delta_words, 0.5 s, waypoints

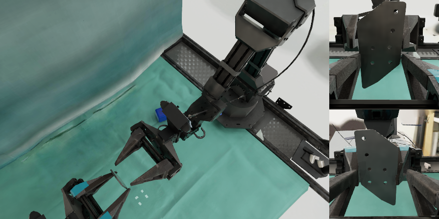R -86 488 97, -75 -16 -65, -66 1 76, 55. L -114 505 67, 73 -17 66, 67 0 -74, 46. Camera 724, -1 89 46, 100 1 0

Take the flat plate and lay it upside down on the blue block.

R right 3 up 3 near 4 tipnear 1 ccw 1 tipleft 1 open 1 L right 1 down 1 near 1 tipaway 0 close 12
